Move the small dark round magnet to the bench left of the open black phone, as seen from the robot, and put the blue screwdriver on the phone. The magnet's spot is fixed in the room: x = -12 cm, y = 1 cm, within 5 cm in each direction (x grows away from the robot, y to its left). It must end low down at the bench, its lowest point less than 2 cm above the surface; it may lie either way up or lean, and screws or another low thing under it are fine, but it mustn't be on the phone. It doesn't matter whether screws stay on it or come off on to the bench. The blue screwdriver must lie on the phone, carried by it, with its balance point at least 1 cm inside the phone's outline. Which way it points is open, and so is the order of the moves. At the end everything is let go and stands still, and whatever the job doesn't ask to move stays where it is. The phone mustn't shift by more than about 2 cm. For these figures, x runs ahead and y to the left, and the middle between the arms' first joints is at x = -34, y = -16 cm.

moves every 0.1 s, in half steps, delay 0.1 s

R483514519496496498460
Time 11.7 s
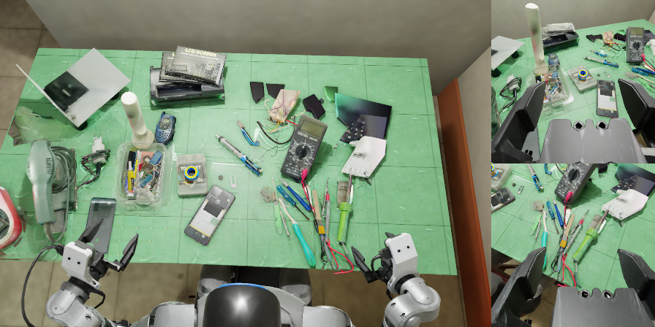C572 R572724276470561573593503535084e572720215 L433707282538529588592493462084e431724222

R466530536492494495460
R444550559484488489460
R432564570477484485468
R425572577473480481480
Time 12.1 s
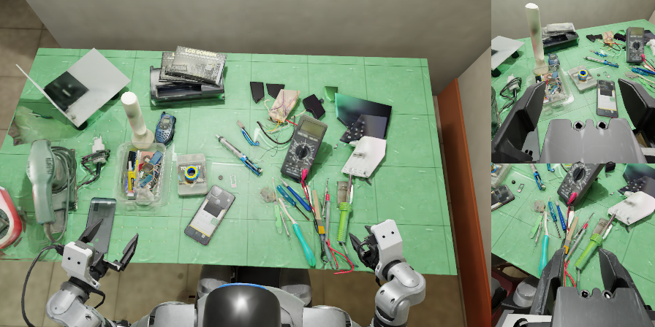C572 R566729284469565569592502540032e572721222 L433707282538529588592493462084e431724222

R424580575467478480493
R425584574466478478500
R426586572463478477500
R430590570465480476500
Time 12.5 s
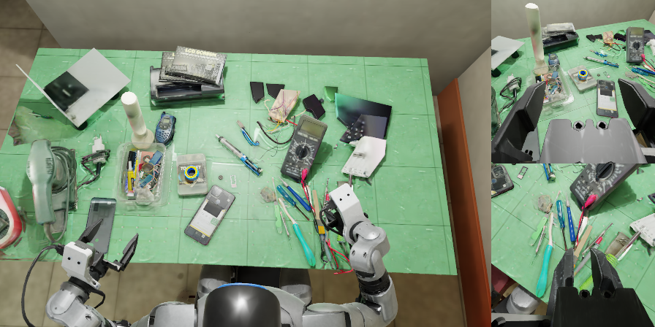C572 R551740299468578554585499552019e572721242 L433707282538529588592493462084e431724222

R434592569467480475500
R447598559473482479500
R457600553477484481500
R476586535487490487500e460500535
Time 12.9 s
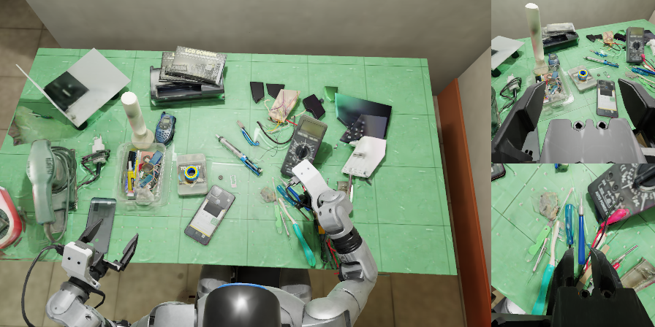C572 R539757311472590534578502562019e564720259 L433707282538529588592493462084e431724222

R491566524496494493500e477502516
R494532510
R491506512505496501500
R490492511505496501500
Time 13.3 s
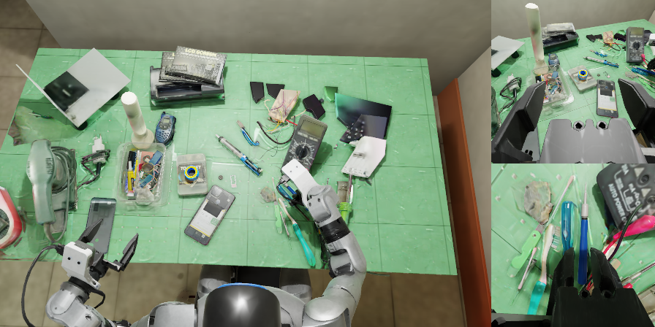C572 R538769313476593528577501564019e559721262 L433707282538529588592493462084e431724222

R490488511
R489488509
R489488509
R491490508
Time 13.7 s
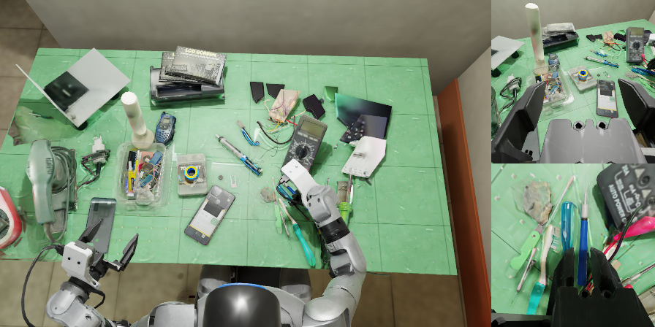C572 R537769313475593528577501564019e559721262 L433707282538529588592493462084e431724222

R494492506
R496494505
R498496504
hold
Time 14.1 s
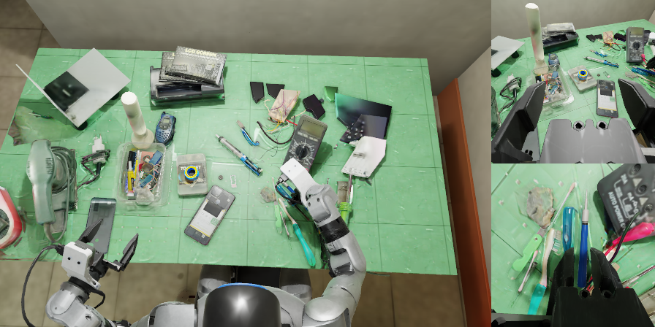C572 R536768314475592529576500565019e559721263 L433707282538529588592493462084e431724222

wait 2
R501502502
R502506503
R504508502499502498500
R504510502
R505508504499504498500
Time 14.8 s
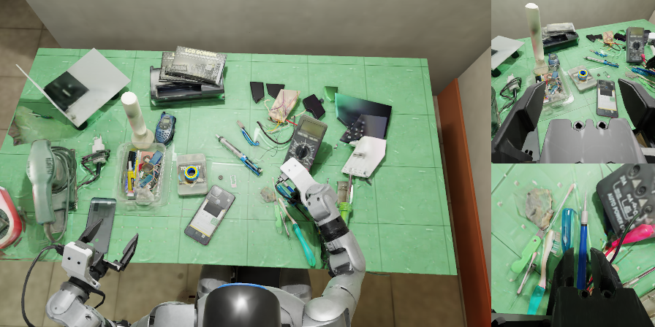C572 R536768315474592529576501565019e558721263 L433707282538529588592493462084e431724222

R505508504
R505508504
R505506504500504500500
R505506504
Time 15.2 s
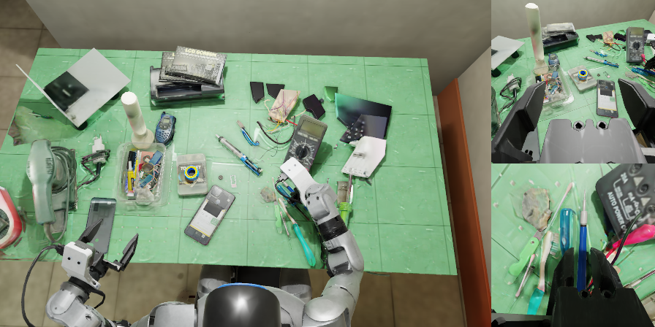C572 R537770315475592529577501564019e558721263 L433707282538529588592493462084e431724222

R504508502
R504508502
R503510501
R504512500
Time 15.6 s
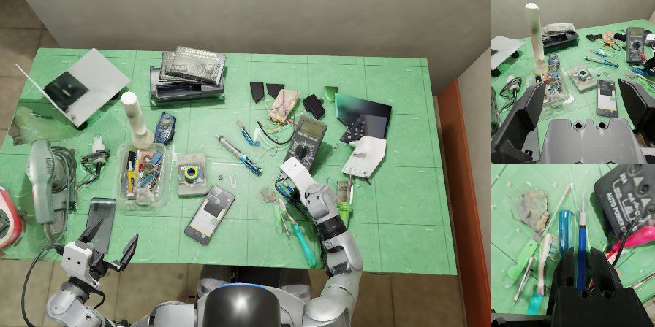C572 R536771316475592529578501563019e557721263 L433707282538529588592493462084e431724222

R504512500
R506512499
R505512497
R505512497
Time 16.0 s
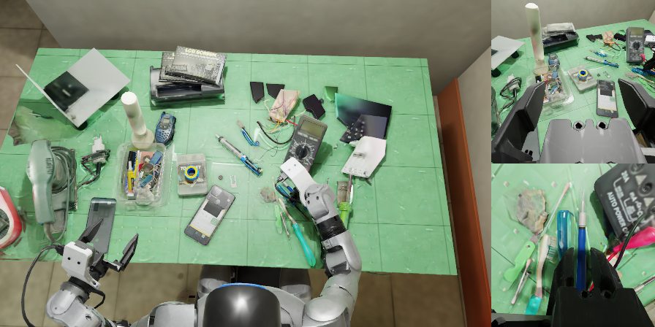C572 R537772316475592529578501563019e557722263 L433707282538529588592493462084e431724222

R503512498
R503512498
R505514497
R505514497
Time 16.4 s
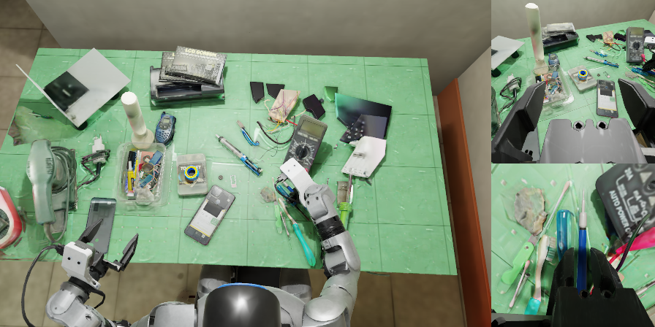C572 R536773316475592529578501563019e556722263 L433707282538529588592493462084e431724222

R505514497
R505512497
R505514497
R503514498
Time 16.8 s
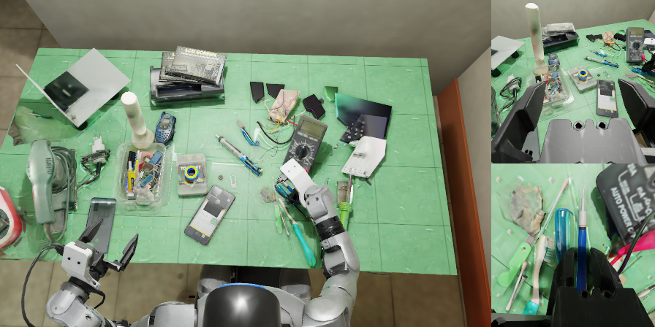C572 R537775316475592530578501563019e556722263 L433707282538529588592493462084e431724222

R500500500500500500500
R500500500
hold
hold
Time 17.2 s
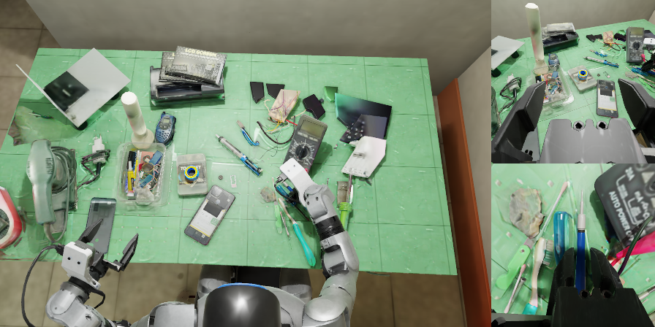C572 R536775317474592530578501563019e555722263 L433707282538529588592493462084e431724222

hold
hold
R502502499500500500486
R502504499500500500486
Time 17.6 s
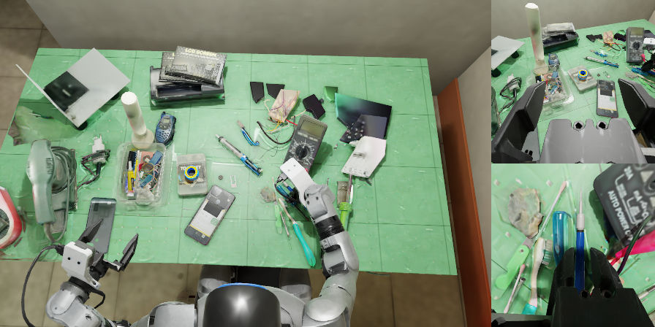C572 R537775317475592530578501563015e555722263 L433707282538529588592493462084e431724222

R500504500502500499495
R502504499
R501504497
R501504497
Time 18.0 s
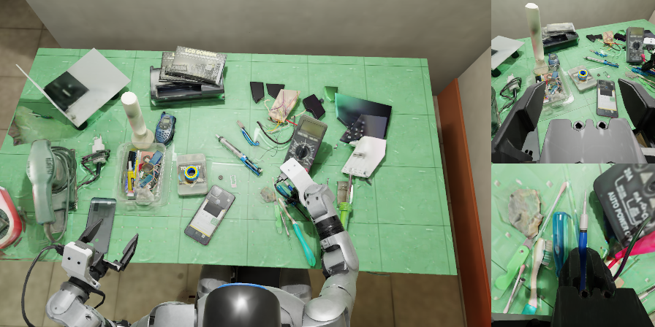C572 R536775317474592531578501563009e555722263 L433707282538529588592493462084e431724222

R501498497
R501490497
R501480497
R502470499
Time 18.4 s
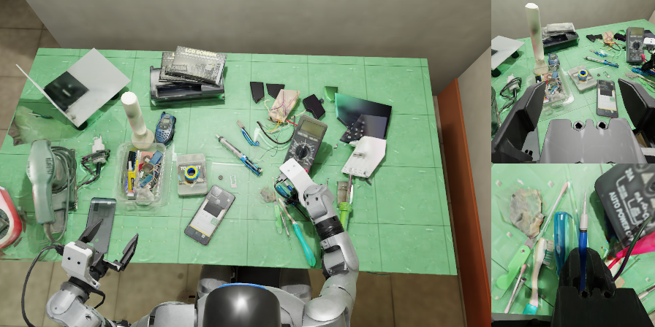C572 R536774317475592531578500563009e556722263 L433707282538529588592493462084e431724222

R502462499
R498454501
R498466504
R499480503
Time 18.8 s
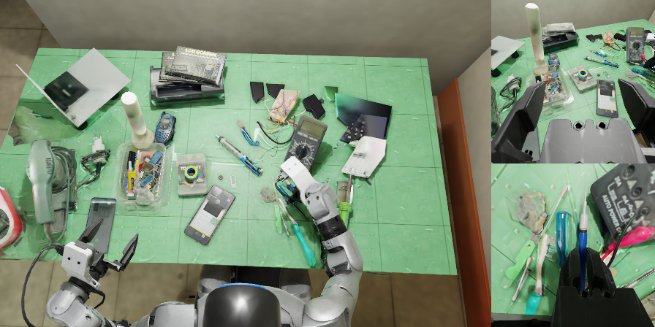C572 R537769316476592531578499563009e557721263 L433707282538529588592493462084e431724222

R499490503
R499492503
R502492503
R500492504
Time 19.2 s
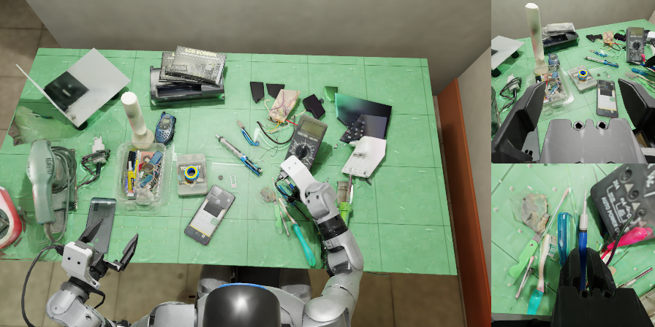C572 R537768316475592531578500563009e557720264 L433707282538529588592493462084e431724222

R499494503
hold
hold
hold
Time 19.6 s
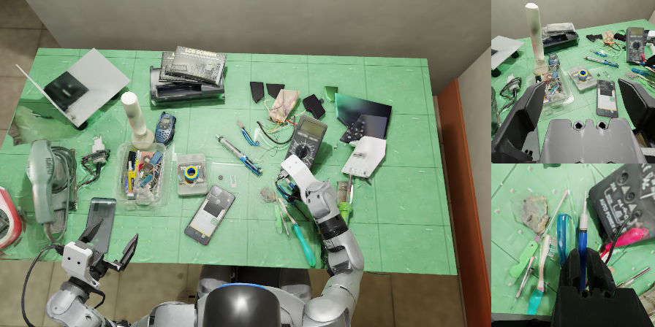C572 R537767317475592531578500563009e558720264 L433707282538529588592493462084e431724222

hold
R482488497500494500500
R465476493500488500500
R443464487499480498500
R429462482497474499500
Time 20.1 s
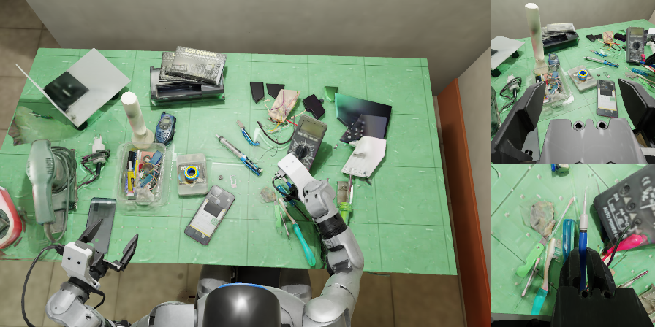C572 R533764317474591531575500566009e557719265 L433707282538529588592493462084e431724222

R411470476497466499500
R402482472497460499500
R398496472496458498500
R401502475498458497500
